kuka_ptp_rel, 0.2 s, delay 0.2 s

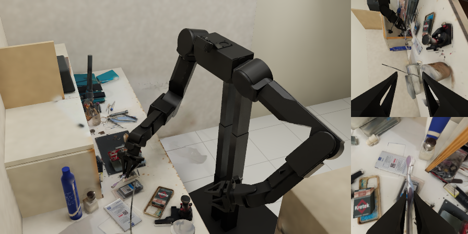R joints -15 11 35 -85 -17 -6 54, 566 -55 113, 54 27 -80, 44 -90 -1, 16. L joints -17 -73 -36 95 -42 30 21, 392 333 215, 60 -72 -34, -21 26 -94, 54. Torso joints 0. Base. Camera 1023 1108 1261, -43 -70 -56, -85 52 0

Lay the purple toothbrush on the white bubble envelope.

R: PTP_REL {A1 -2.28, A2 -1.61, A3 1.10, A4 4.48, A5 0.00, A6 1.86, A7 -1.28}
R: GRIP(0.0)
